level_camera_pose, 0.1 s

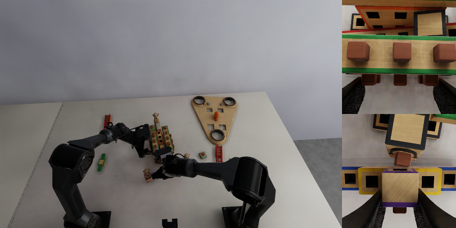R -33 811 296, -12 96 25, 93 2 36, 31. L -138 819 436, 49 86 14, 22 3 -97, 77. Camera 887, -2 79 62, 100 3 0
R492703324488596525593502536031 L466705359549586514522503403077

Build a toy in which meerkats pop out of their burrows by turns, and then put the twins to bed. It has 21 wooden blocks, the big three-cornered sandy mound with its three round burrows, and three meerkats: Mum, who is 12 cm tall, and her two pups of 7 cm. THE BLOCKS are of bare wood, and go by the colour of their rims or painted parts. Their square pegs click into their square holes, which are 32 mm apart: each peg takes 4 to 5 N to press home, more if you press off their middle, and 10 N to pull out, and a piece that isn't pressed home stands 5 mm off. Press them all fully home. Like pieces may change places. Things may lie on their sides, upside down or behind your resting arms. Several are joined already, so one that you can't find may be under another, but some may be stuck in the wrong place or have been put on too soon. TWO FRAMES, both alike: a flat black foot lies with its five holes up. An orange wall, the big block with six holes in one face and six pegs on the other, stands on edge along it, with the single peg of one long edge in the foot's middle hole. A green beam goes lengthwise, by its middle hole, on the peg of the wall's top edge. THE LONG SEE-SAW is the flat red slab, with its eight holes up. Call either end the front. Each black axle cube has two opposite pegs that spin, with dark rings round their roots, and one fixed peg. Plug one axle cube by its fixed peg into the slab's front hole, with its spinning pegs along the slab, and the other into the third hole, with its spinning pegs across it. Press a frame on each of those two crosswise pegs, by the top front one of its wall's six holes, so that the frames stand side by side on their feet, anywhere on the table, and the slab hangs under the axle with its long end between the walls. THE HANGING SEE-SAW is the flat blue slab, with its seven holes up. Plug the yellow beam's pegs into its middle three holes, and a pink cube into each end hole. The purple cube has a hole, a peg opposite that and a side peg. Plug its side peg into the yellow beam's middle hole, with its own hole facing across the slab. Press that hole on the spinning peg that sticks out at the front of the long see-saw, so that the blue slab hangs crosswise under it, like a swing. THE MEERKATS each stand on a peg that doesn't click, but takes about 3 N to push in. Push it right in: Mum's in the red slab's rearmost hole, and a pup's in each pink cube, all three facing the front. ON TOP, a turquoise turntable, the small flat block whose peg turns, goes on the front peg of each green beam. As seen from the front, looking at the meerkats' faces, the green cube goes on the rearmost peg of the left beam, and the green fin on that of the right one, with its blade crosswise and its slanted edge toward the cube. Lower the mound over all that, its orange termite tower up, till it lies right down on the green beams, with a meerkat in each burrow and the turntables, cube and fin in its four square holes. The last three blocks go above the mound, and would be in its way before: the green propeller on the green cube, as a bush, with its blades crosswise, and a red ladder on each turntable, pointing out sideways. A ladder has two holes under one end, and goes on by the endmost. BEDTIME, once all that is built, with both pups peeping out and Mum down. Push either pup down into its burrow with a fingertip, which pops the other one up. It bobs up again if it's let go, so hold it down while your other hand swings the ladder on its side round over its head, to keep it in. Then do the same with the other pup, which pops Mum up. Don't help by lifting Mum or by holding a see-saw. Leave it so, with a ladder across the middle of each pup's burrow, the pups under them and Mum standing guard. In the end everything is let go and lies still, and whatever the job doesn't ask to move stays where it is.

R492702324488596524593502537000 L465705360548586515522504403036
